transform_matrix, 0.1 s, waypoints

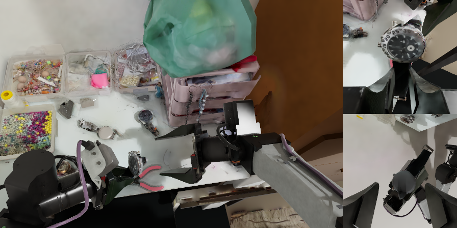R 245 -65 143, 20 86 -47, -91 -2 -42, 74. L 216 24 123, 34 -88 -33, -91 -39 12, 21. Camera 72 -11 673, 46 -14 -88, -16 -98 8
right matrix: 0.369 -0.907 0.202 0.245 -0.509 -0.016 0.860 -0.065 -0.777 -0.421 -0.468 0.143; gripper: 0.074
left matrix: 0.239 -0.910 0.338 0.216 -0.256 -0.395 -0.883 0.024 0.937 0.124 -0.327 0.123; gripper: 0.021

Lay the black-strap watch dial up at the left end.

right matrix: 0.512 -0.822 0.249 0.237 -0.659 -0.191 0.727 -0.042 -0.550 -0.536 -0.640 0.137; gripper: 0.075
left matrix: 0.434 -0.803 0.409 0.213 -0.328 -0.564 -0.758 0.080 0.839 0.195 -0.508 0.115; gripper: 0.000
